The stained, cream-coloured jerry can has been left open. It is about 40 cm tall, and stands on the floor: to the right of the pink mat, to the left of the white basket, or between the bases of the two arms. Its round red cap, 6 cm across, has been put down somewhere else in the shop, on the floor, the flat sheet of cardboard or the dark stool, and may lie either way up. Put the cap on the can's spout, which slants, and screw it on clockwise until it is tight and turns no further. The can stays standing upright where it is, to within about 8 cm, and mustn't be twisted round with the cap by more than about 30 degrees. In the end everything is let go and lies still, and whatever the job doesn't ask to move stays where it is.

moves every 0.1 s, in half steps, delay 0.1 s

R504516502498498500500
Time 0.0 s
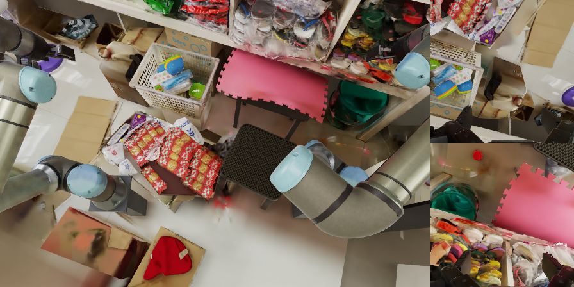C566 R642665403500588547400497504087 L371662407499588548400500499087

R508530503494498499500
R521572508488494497500
R527602511483492496500
R533634513480488496500
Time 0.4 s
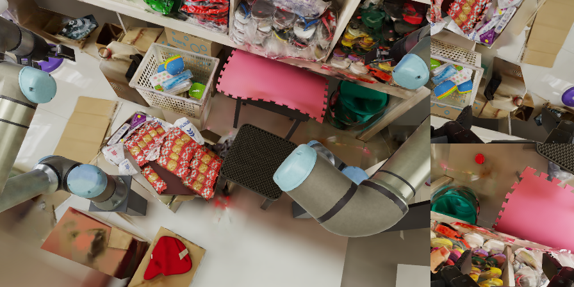C566 R645675404500591541400499501087 L371662407499588548400500499087

R533642511477486494500
R533650509477484492500
R531650509479484492500
R529650507479484492500
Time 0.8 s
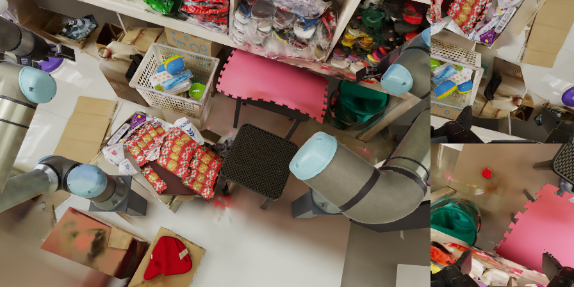C566 R651698406500595530400503493087 L371662407499588548400500499087

R529650505479484492500
R528650503481480490500
R530650503481478490500
R528650499479476488500
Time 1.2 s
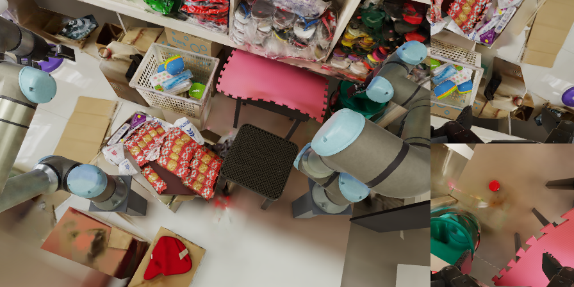C566 R656726407503598518402507482087 L371662407499588548400500499087

R526650497477474486500
R525650493477470486500
R525650492475468486500
R527650489475470490500
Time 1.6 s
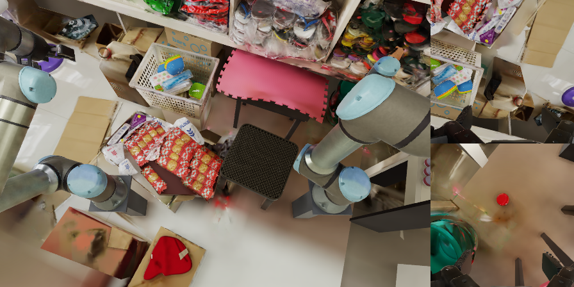C566 R662753407510599505407511464087 L371662407499588548400500499087

R527650491477472492500
R533648491480476500500
R535648491482480506500
R537640488487484509500
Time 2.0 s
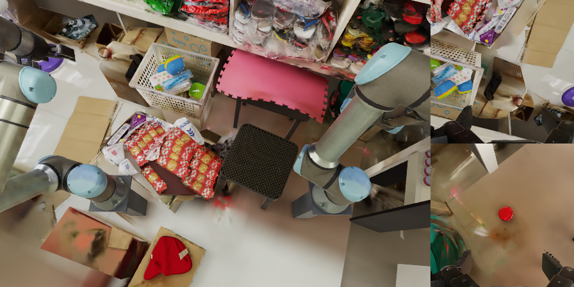C566 R668783405513599492416506446087 L371662407499588548400500499087

R537636488489486509500
R531626489488484505500
R529620489486482503500
R523614488486478497500
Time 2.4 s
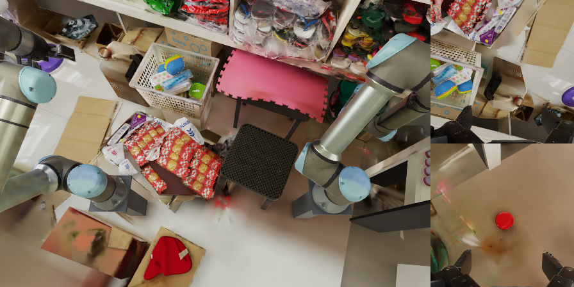C566 R674807403510598486422499437087 L371662407499588548400500499087

R521612486483476494500
R517612484485474489500
R515612485487474489500
R510606481495478492500
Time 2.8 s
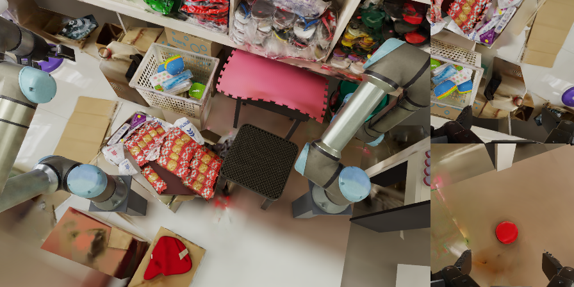C566 R677825400516596479431496428087 L371662407499588548400500499087

R506598479501484494500
R504570480506492497500
R503548486506496497500
R501520494
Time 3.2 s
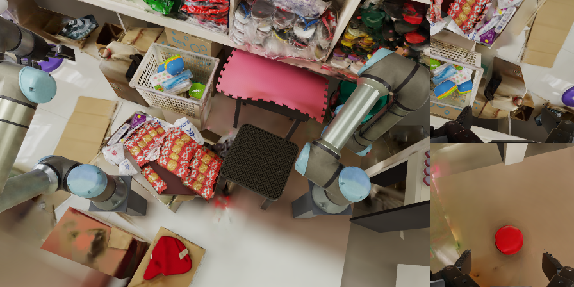C566 R678842397522596482438499421087 L371662407499588548400500499087

R498510496
hold
hold
R502512496
R503522494
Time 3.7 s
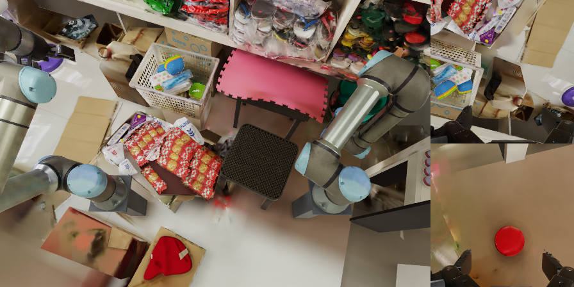C566 R678843396522596483438500421087 L371662407499588548400500499087

R509554489
R511576485
R512586481
R510578483
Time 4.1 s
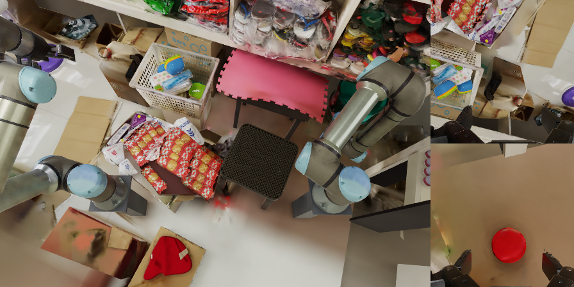C566 R679855394522596482438500421087 L371662407499588548400500499087

R509562487
R507550489
R505534491
R503530494
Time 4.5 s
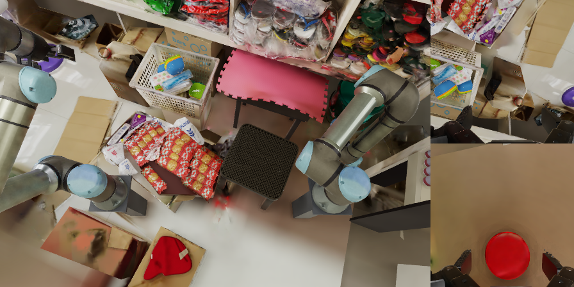C566 R681865391522596482438500421087 L371662407499588548400500499087

R502516496
R502508498
R502500500502500500460
R502502500502500500460
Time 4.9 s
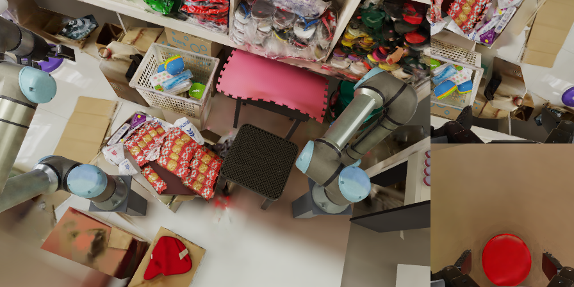C566 R681867391522596483438500421086 L371662407499588548400500499087

R500502500500500500460
R500502500500500500475
R500500500500500500479
R500500500500500502479
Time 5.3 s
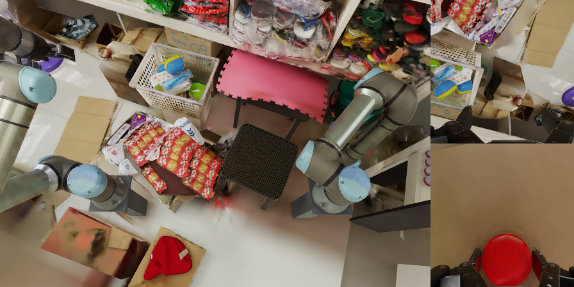C566 R681867391522596483438500421065 L371662407499588548400500499087

R500500500500500502479
hold
hold
hold
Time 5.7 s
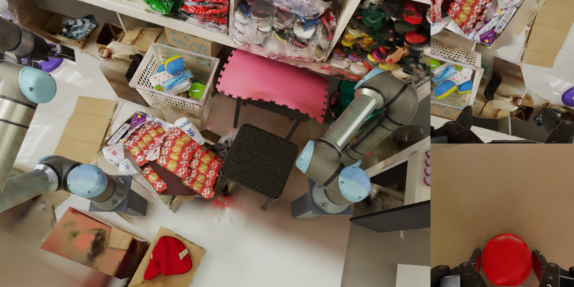C566 R681867391521596483438500421065 L371662407499588548400500499087

R498490502
R499480506
R495450515501500494490
R494428521501500488490
R499404526500502484490
R507398531501504486490
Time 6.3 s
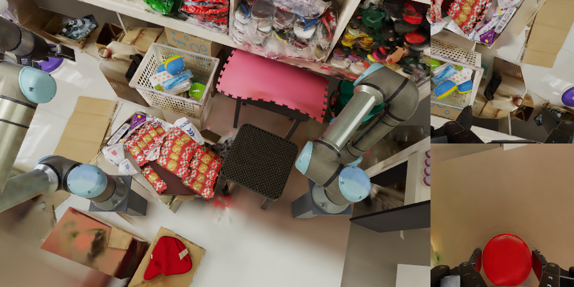C566 R680858393525595483438502421065 L371662407499588548400500499087

R511392531499508494490
R509392527498508502490
R504390520497508506490
R498390516497508508490
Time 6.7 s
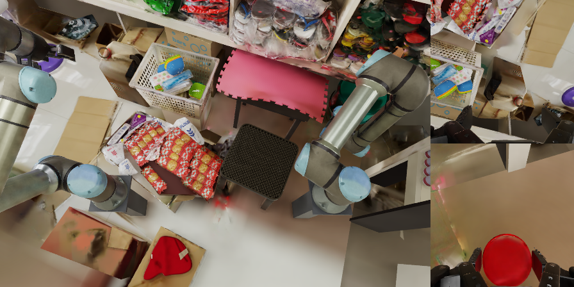C566 R681836398526594480435503424065 L371662407499588548400500499087

R493388507497510510490
R488388501497510510490
R483390492497510510490
R479392488497510510490
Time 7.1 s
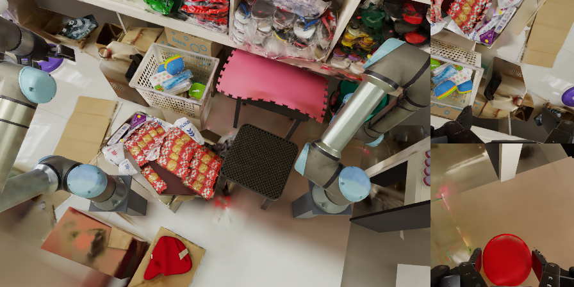C566 R679816398519595476430496429065 L371662407499588548400500499087

R472390479499512510490
R467388473499512508490
R458384462501512506490
R451384455500514504490
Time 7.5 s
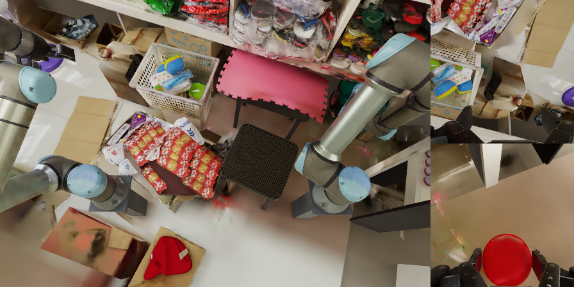C566 R673796394512596474426491434065 L371662407499588548400500499087

R440384444506516499490
R434388440507516493490
R424392439515516488490
R420394441519518484490
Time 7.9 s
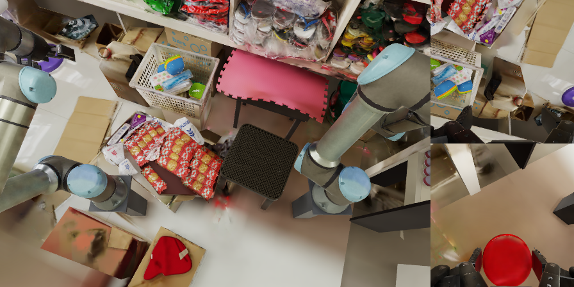C566 R661775383512597477419496441065 L371662407499588548400500499087

R412400442523518488490
R406406445522514494490
R393418450518506500490 L514506501498502500500
R385428453515502505490 L528512499498504500500
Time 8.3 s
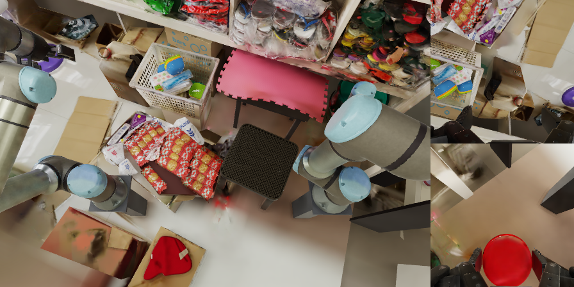C566 R646760373515598487414507449065 L371662407500588548400500499087

R373442458507490505490 L564528498496510498500
R370450462503480506490 L590540497494516499500
R363458475496462502490 L620552498490520499500
R362458483492452501490 L630556497488522501500
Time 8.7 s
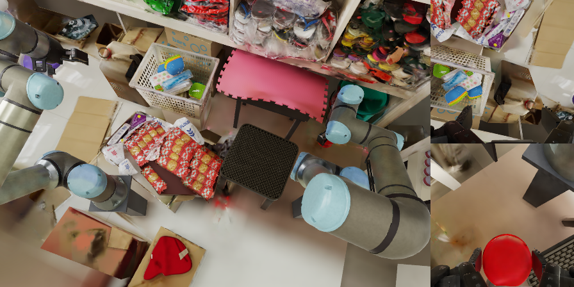C566 R623749366513599492418506443065 L383667406504589545400501506087

R357470494488444497490 L636560497488522501500
R357478500487442495490 L636560497490522501500
R356496506489444493490 L637558499490520501500
R356506508491448493490 L637558499490522501500
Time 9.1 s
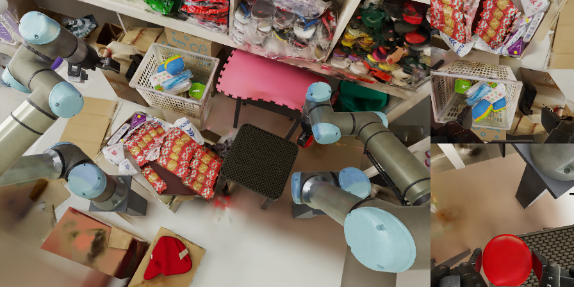C566 R594744364518598490447501415065 L411679406509592537402502521087

R358526510495460494490 L634558497488522501500
R361536514498468498490 L636560497488522503500
R365552517500478502490 L636560497490520503500
R367560521500484502490 L637558499490522503500
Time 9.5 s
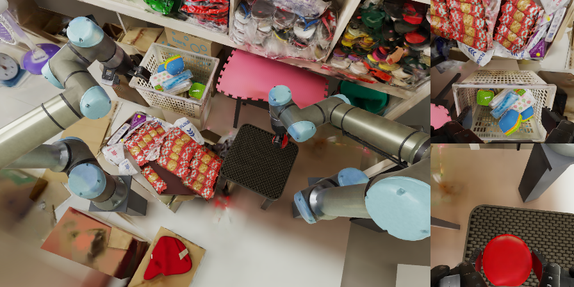C566 R572749366523597492465500406065 L433689406512595530405502533087

R378576522500492500490 L636556497490522503500
R384584523498494496490 L636558497490522505500
R413592517497494494490 L636556497492520505500
R437592510499494494490 L637558499491522507500
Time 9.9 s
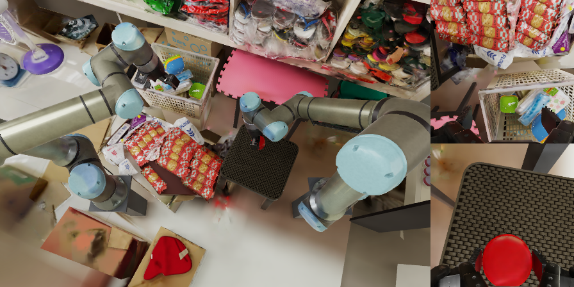C566 R548765370525597492472499404065 L460701405513597521411502546087

R472584503 L628552498491520507500
R486576503 L618550497492518505500
R498554502 L584536498496512502500
R500540500 L558524498498510502500
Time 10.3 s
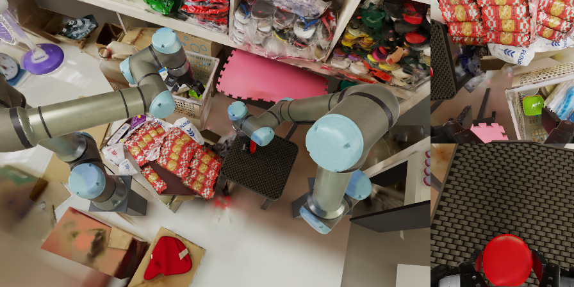C566 R544778371526596493473500404065 L480709405512598516417501555087

R500526500 L526508499
R500524500 L512504499
R500514500
R500506500
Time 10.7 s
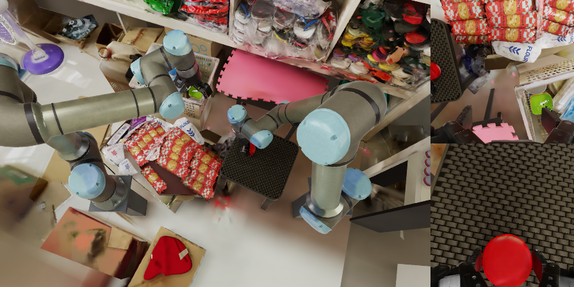C566 R544783370526596493473500404065 L485711405512598515418501558087

R500500500
R500500500
R502494498
R500486500
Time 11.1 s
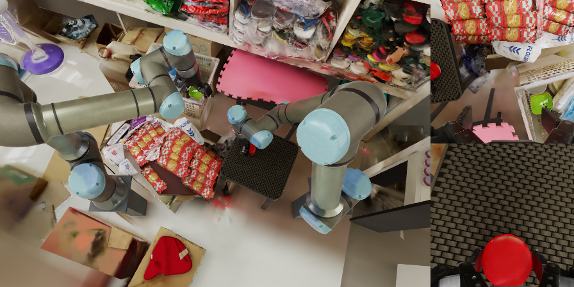C566 R544783370526596493473500404065 L485711405512598515418501558087

R500488500
R498490500
hold
hold
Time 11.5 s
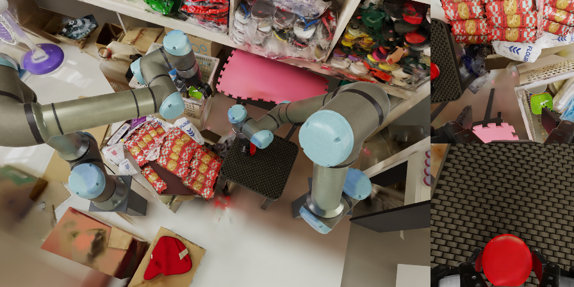C566 R544781370526596493473500404065 L485711405512598515418501558087

R498498502
R498498502
R498498502500500500523
R498498502500500500523
R498498502500500500522
R500500500500500500513
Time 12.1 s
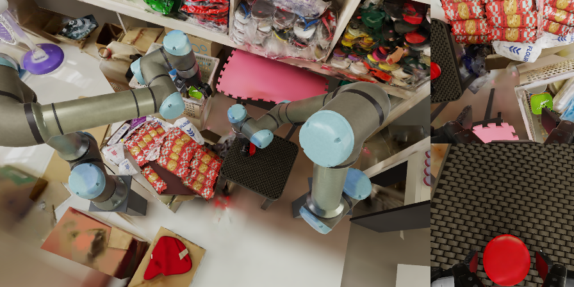C566 R544781370526596493473500404081 L485711405512598515418501558087

R500486500
R500472500
R510432503500502500500
R521404506502504500500
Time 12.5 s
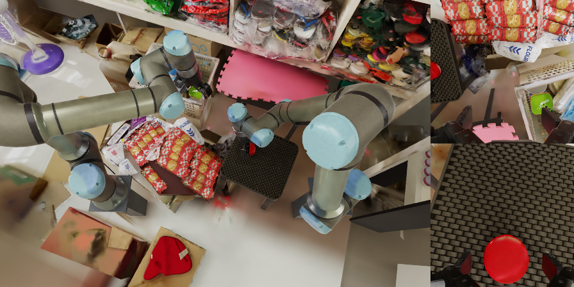C566 R545776370526596493473500404087 L485711405512598515418501558087

R556386515504514504500 L510506495
R584392518506520503500 L521512490498504502500
R612404517507526505500 L548530475496510504500
R618414515508526503500 L569542465494514505500
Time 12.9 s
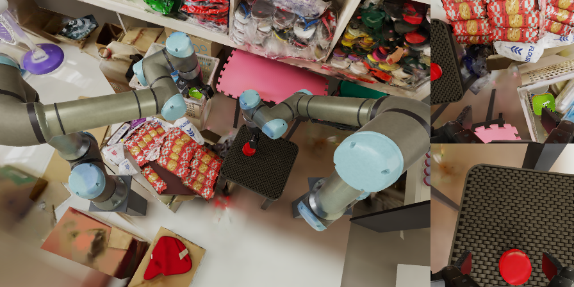C566 R555758373524597493464502407087 L487713403511598514419501559087

R626422510508528503500 L594558453495518507500
R625422506510528501500 L604564450495518507500
R626424498510530501500 L609568447495520509500
R628424494510530501500 L607568447493520507500
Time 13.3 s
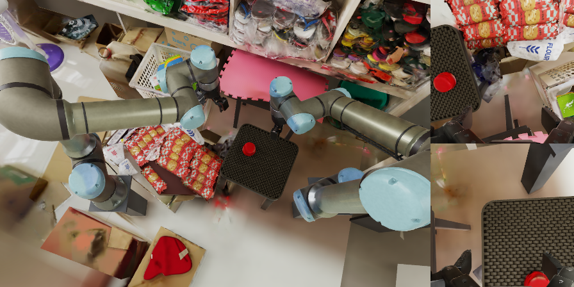C566 R577743374521598495449507414087 L504723395508599509426500568087

R621432488508530499500 L607568447493520507500
R613438487508528499500 L609568445493520507500
R579458488506520499500 L609568445495520509500
R555472491504512500500 L607568445495520509500
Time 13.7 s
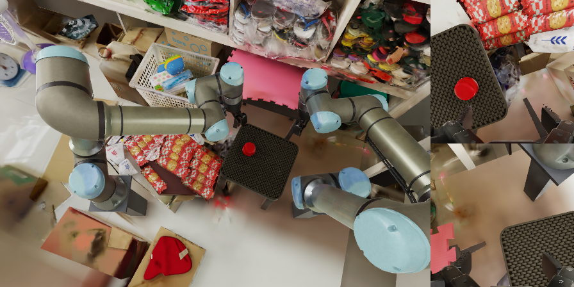C566 R601730373520598498433512427087 L526737384504600504437500577087

R522490494 L598576450495518507500
R512498497 L592582455494514505500
R500502498 L573584465496508502500
L560580472498504502500
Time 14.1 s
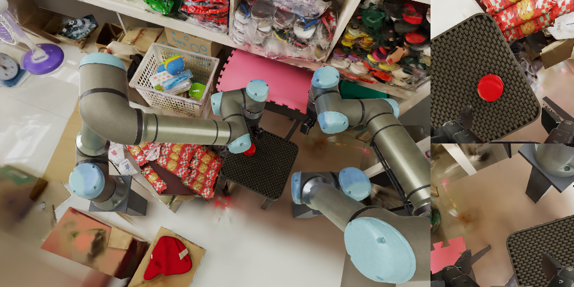C566 R603728372520598498432513428087 L543752375500600500444500583087

L534558483
L523540490
L508516497
L506506499
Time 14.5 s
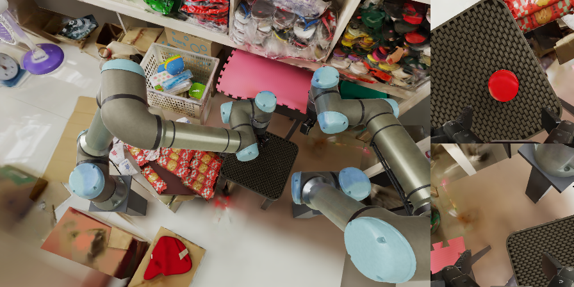C566 R603728372521598498432513428087 L547761373500600500445500584087

hold
hold
hold
hold
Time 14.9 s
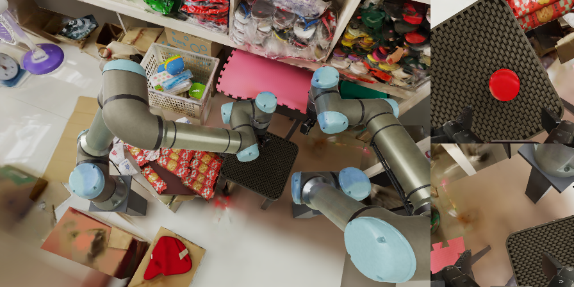C566 R603728372521598498431513428087 L548761373500600500445500583087

L496510498
L494520497
L485546489
L481562486
L479572486
L483566492
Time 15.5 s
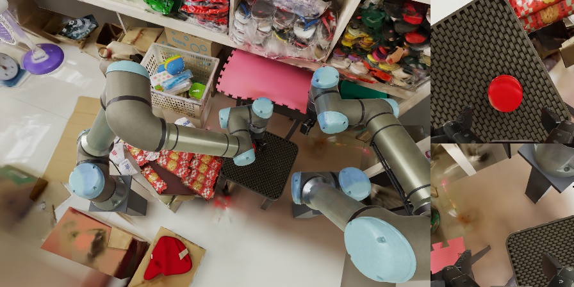C566 R603728372521598498431513428087 L545771371500600500445500583087

L489554495
L496546498
L500534498
L500530500
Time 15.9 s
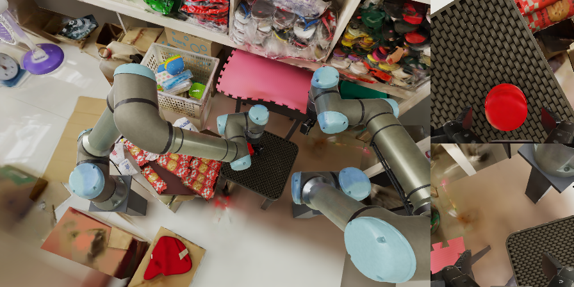C566 R603728372521598498431513428087 L544780370500600500445500583087

L498516500
L498508500
L498502500500500500460
L500502500500500500460
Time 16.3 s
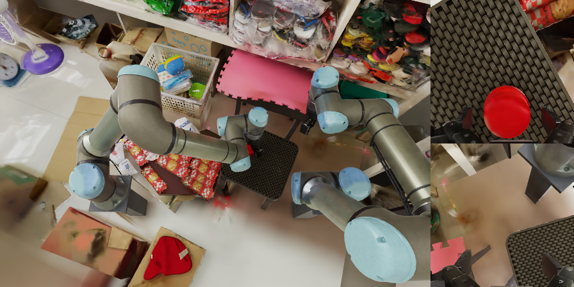C566 R603728372521598498431513428087 L543782370500600500445500583086

L500500500500500500460
L500500500500500500475
L500500500500500500480
L500500500500500500480
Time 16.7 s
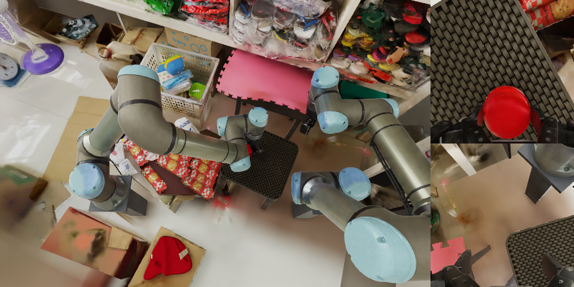C566 R603728372521598498431513428087 L543782370500600500445500583063

L500490500500500500480
L500478500
L496444502
L493418507500496498490
L472396521502488498490
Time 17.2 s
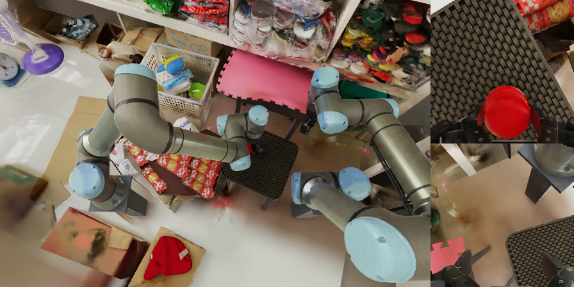C566 R603728372521598498431513428087 L543774370500600500445500583063

L453392533504478496490
L420402550506466495490
L405414559506458495490
L390426569508452495490
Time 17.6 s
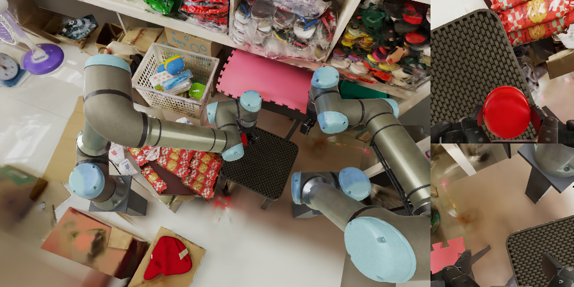C566 R603728372521598498431513428087 L530757378502600503430499571063

L388430571507452493490
L385436574507450493490
L385438574507450493490
L383440574507450493490
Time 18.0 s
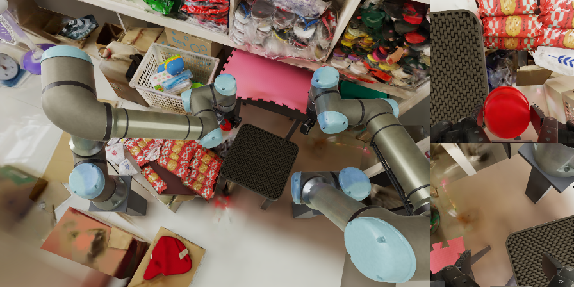C566 R603728372521598498431513428087 L512746389504600507413500550063

L381444574507450493490
L381448574507448493490
L379452574507448493490
L377456576509448493490
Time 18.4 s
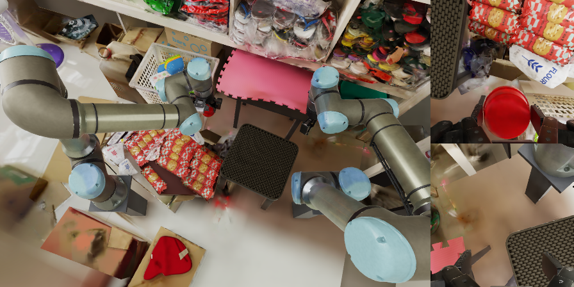C566 R603728372521598498431513428087 L488735404504599514401502515063

L377458576509448493490
L377462576509446493490
L375466577509446491490
L373472579509446491490
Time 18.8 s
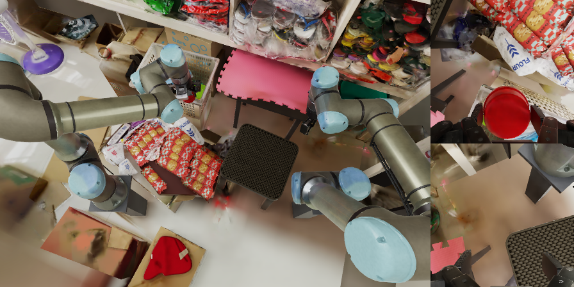C566 R603728372521598498431513428087 L465729418503598521402507482063

L375474579509446491490
L375478579509446491490
L373480579509446491490
L371486579511446491490
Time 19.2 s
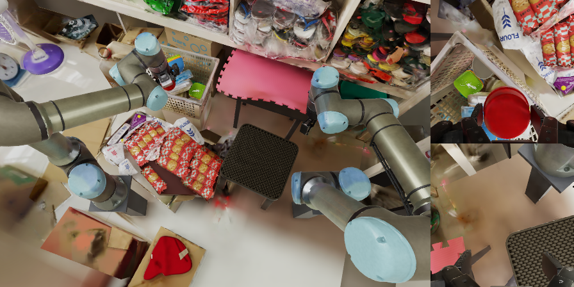C566 R603728372521598498431513428087 L442725433500596527414514451063

L373490579511446491490
L373494579511446491490
L373500579511446493490
L373502581511446493490
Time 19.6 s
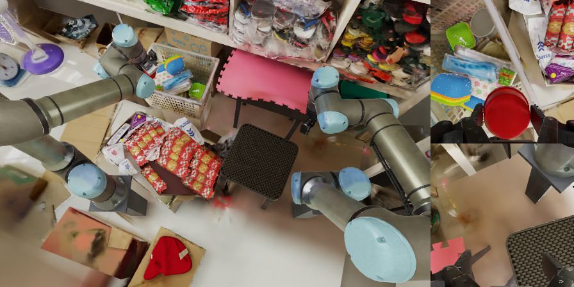C566 R603728372521598498431513428087 L422724445496595532433521428063

L373508581513446491490
L371512579513446491490
L373516579513446491490
L375520579513448493490
